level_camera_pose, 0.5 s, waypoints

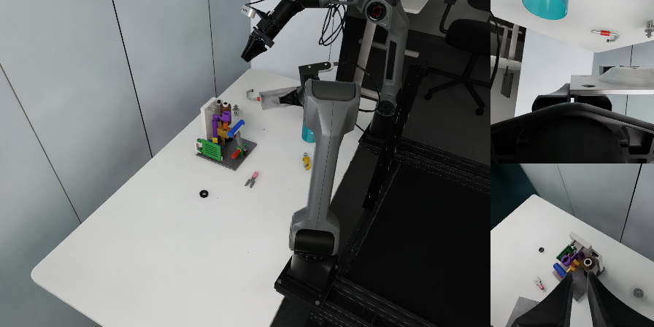R 6 544 1065, -65 67 -35, -26 24 94, 15. L 180 620 981, -2 41 91, -99 13 -8, 4. Camera 851, 0 69 73, 100 0 0
R501636516435567465474524594015 L545655495498541591401513492004

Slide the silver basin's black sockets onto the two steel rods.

R501636516434567465474524594016 L516652500440514579420493440000
